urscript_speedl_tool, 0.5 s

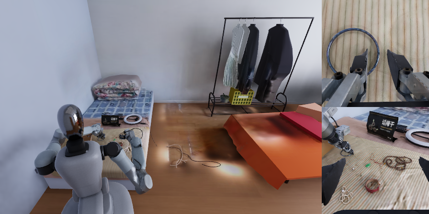R -376 1023 1290, -55 26 79, 82 0 57, 92. L -689 1261 1485, -3 87 50, 100 0 5, 25. Camera 1275, 0 49 87, 100 0 0

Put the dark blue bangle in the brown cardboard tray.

speedl(in_tool([0.000, 0.000, 0.000, 0.00, 0.00, 0.00]), a=5) # right
rq_move(0) # right
speedl(in_tool([-0.001, 0.002, 0.005, 0.00, 0.00, 0.00]), a=5) # left
rq_move(184) # left
